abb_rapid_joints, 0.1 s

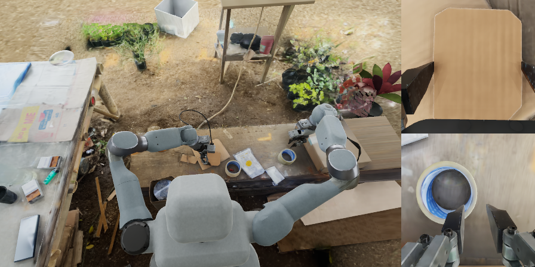R joints 54 27 -113 56 31 29 -76, 458 -561 101, -3 20 -98, 98 18 0, 25. L joints 146 73 -86 -83 -63 23 35, 454 -92 15, -7 -42 -90, -99 17 0, 90. Camera -88 -4 1252, 50 -3 -86, -8 -100 -2
T_ROB_R: MoveAbsJ [53.8,26.8,-113.5,56.1,31.2,29.4,-76.3], vmax, fine, tool0;
T_ROB_R: g_MoveTo 25.4;
T_ROB_L: MoveAbsJ [146.5,73.1,-86.2,-83.1,-63.2,23.5,35.1], vmax, fine, tool0;
T_ROB_L: g_MoveTo 89.6;

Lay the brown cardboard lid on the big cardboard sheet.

T_ROB_R: g_MoveTo 26.4;
T_ROB_L: MoveAbsJ [146.5,73.1,-86.2,-83.1,-63.2,23.4,35.1], vmax, fine, tool0;
T_ROB_L: g_MoveTo 76.7;
